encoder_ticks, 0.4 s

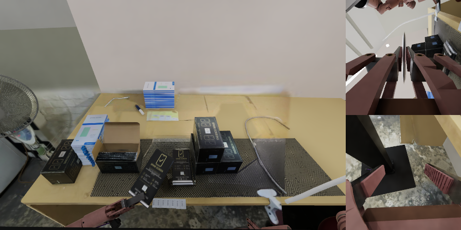R joints -118 41 62 -125 58 32 -44, 165 -224 -24, 10 65 -75, 99 -17 -1, 80. L joints -60 -100 107 -75 51 -74 76, 259 115 144, 29 -89 34, 33 -24 -91, 7. Torso joints 139. Base. Camera 58 0 688, 76 1 -65, 1 -100 -1
707,2519,2755,627,2710,2416,1544,80,1362,905,3270,1198,2632,1204,2912,7,139,0,0,2048

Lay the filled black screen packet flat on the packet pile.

707,2519,2755,627,2710,2416,1544,81,1485,755,3322,1102,2714,1449,2887,0,139,0,0,2048
